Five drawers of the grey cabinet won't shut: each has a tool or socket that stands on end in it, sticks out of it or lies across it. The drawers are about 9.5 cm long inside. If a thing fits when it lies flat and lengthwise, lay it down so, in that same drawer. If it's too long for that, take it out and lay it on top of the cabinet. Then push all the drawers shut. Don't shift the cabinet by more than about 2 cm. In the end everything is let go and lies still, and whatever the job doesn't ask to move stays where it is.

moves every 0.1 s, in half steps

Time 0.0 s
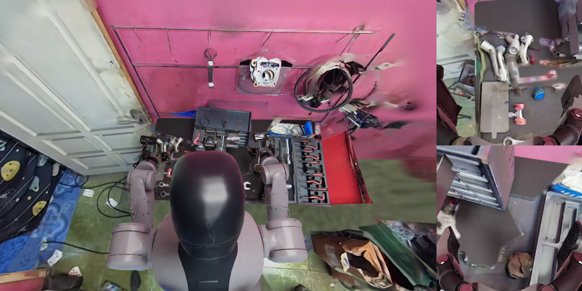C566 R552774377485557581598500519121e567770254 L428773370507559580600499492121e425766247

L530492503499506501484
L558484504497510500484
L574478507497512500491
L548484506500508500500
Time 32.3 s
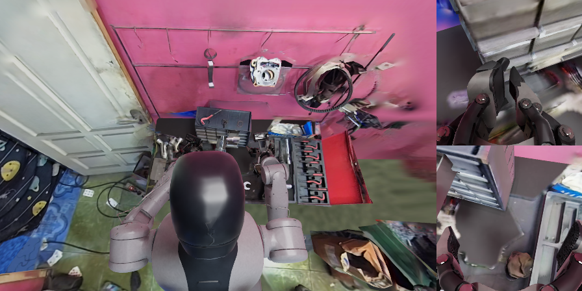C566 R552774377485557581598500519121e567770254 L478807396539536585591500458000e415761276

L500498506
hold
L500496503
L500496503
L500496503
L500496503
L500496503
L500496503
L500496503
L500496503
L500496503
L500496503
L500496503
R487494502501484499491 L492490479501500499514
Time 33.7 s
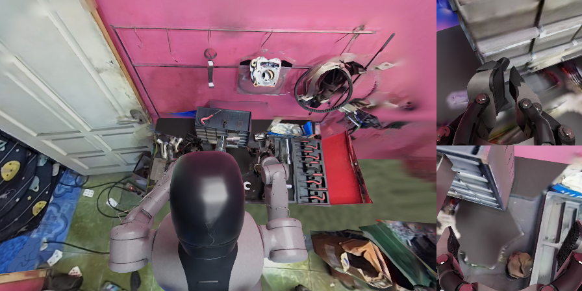C566 R551774377482557580598500522120e567770254 L478806396540535585591500458001e414761275

R475488501504468498491 L482482457500500500506
R482484502505468497486 L459478456496502502511
R486486504505472497491 L446474468492504503507
R488490505503480497495 L447472482495502503506
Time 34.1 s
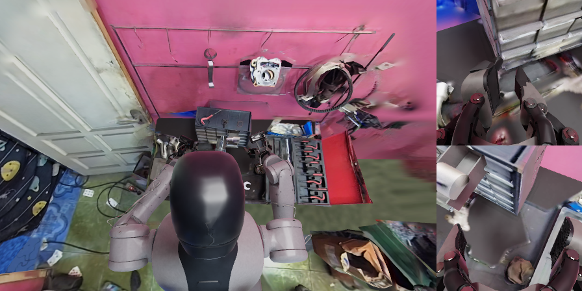C566 R546771378465555576590498543106e573769256 L470801389540537584590499457013e405759269

R488490505503480497490 L449472482495502503513
R483488504504474498491 L446474476493504505512
R489490503504478498494 L445472480496504504508
R490490505503478497491 L446472479495504503514
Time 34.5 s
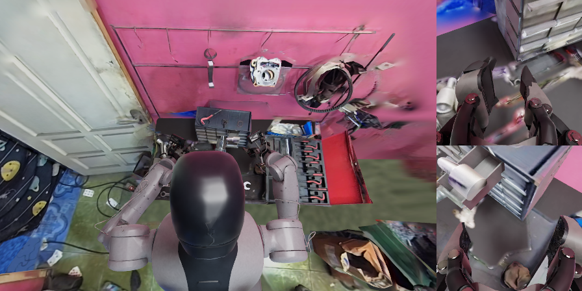C566 R541769378453554570582496558096e578767260 L460794386542541581589499454028e396755265

R483488504503474497491 L442472478493502505513
R488488505504478496494 L447474482493502505507
R485490505504478498490 L448474480493504505513
R479490503504474498491 L444470479493504505512e466474475
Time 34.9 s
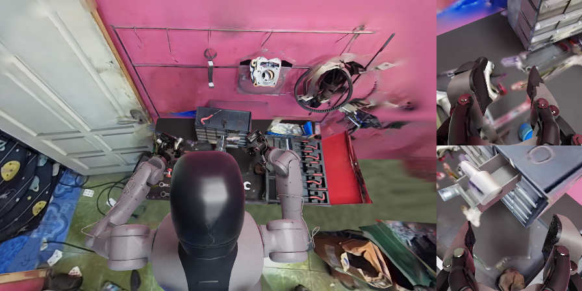C566 R537767378442553562570493571083e582765266 L449788382543546578588499452046e388750262

R483490504503476497495 L447472482495502503508e470478476
R480488504503472497491 L471488487
R478488504505466497491 L491502492
R476486506505464497486 L503506494
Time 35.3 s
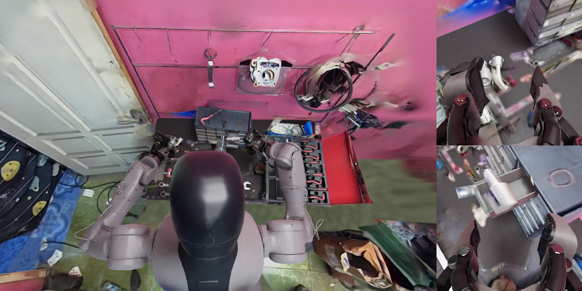C566 R531765378429552548551490585071e587762273 L443785381542547578588499452050e385747260

R476484506505466497490e548458551 L503506494
R489490506503480497494e546464530 L503506494
R495496503503482494491 L501504496
R483492501503478497491
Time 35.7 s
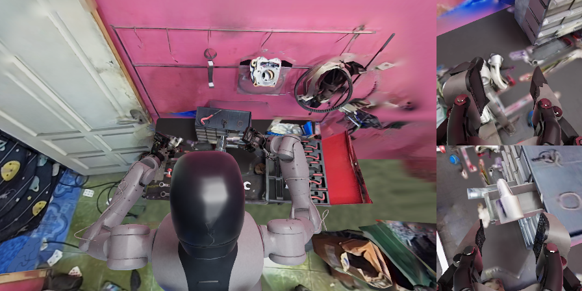C566 R527762378422552536535487593059e593756280 L443785381542547577588499452050e385747259

R483490504503478497495e526466537
R493494505501488499500e531466522
R499498504503490497491
R492496500503486497491
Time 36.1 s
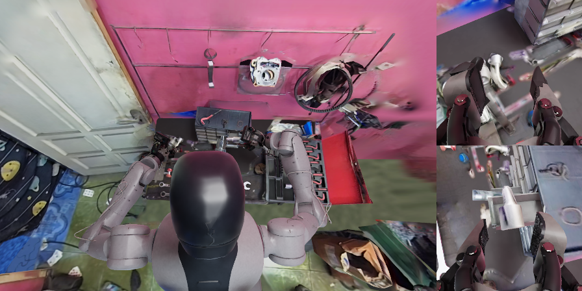C566 R525762378420552529526485596053e597751285 L443785381542547577588499452050e385747259

R486492501501484499494e521466527
R487492502501484499500e544438531
R497498503501488496500
R507502504501494496500
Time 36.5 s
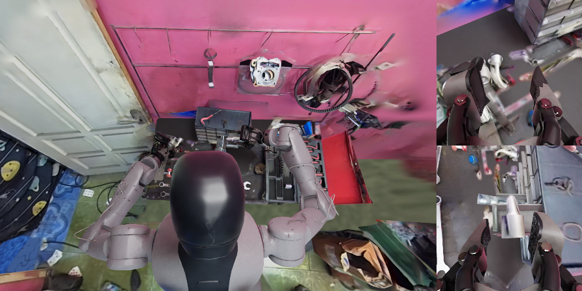C566 R522760378417552521515484598048e602743290 L443785381542547577588499452050e384747259

Re512484505
R504502501
hold
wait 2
R499512504
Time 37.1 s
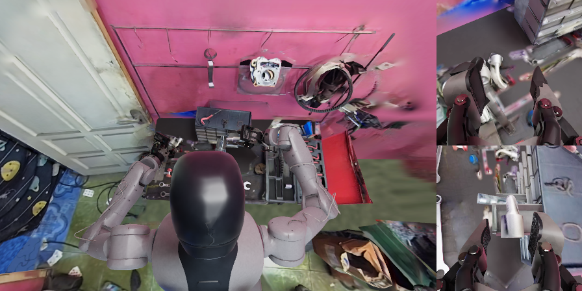C566 R522760379417552521514484598048e603741291 L443785381542547577588499452050e384747259

R497520506
R497520503
R497514503
R497512503
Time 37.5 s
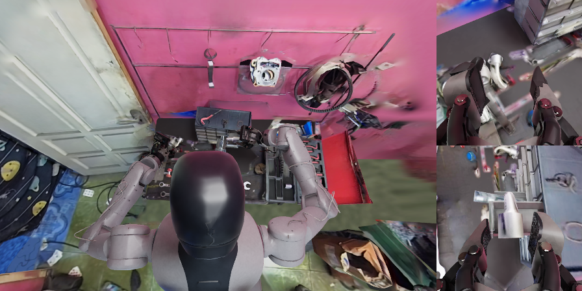C566 R522764380417552521514484598048e603740291 L443785381542547577588499452050e384747259

R497514503e510484504
R497514503e512482505
R503512503
R501508501
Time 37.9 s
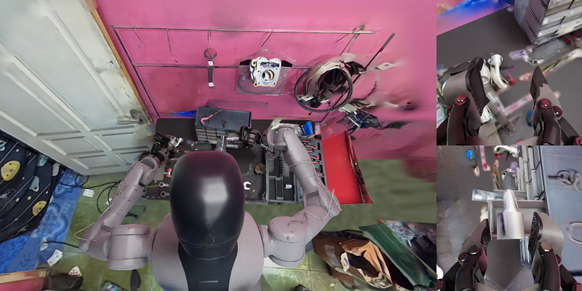C566 R522766380417552520514484598048e605738292 L443785381542547577588499452050e384747259

R500506500
R499506499500500500460e514478502
R499504499500500500460e519472503
R506504500500500497466
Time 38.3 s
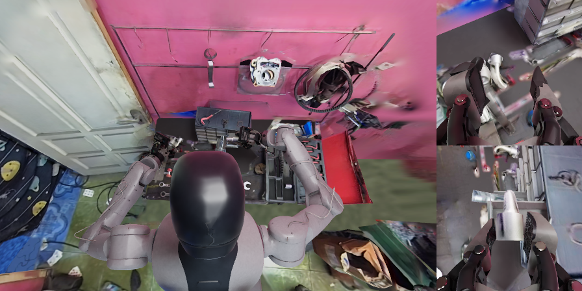C566 R521766380417551520514484598034e606736293 L443785381542547577588499452050e384747259

R504502498500500497467
R501502499499500499467
hold
R501490496500502500490
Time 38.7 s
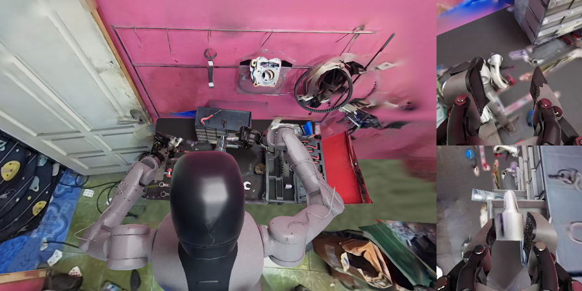C566 R522766380417552521515484598034e607735292 L443785381542547577588499452050e384747259

R500478492
R495480493496516502490
R496488499493530502490e527480476
R495496490492532500490e525482474
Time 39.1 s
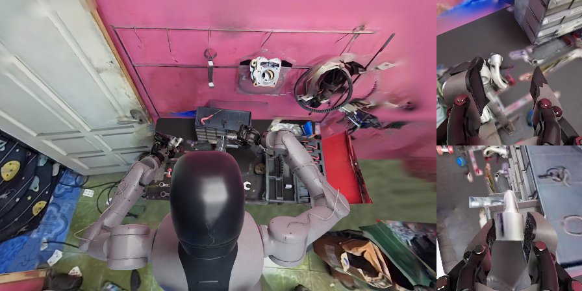C566 R522764380421553532530488595034e610732289 L443785381542547577588499452050e384747259

R497498489490532499490
R494498492489532501490
R493496493492532500490
R493494493493532502490
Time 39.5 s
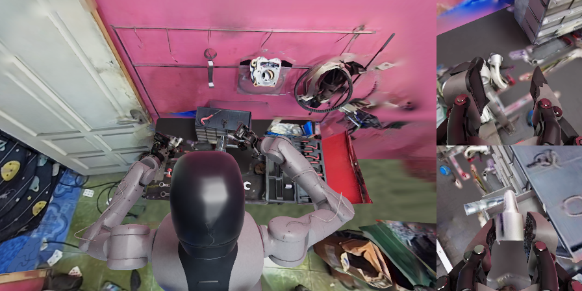C566 R522764380432556547554494584034e613732286 L443785381542547577588499452050e384747259

R491494492492532503490
R491494492490532502490
R490492491490532502490
R487492494492530503490
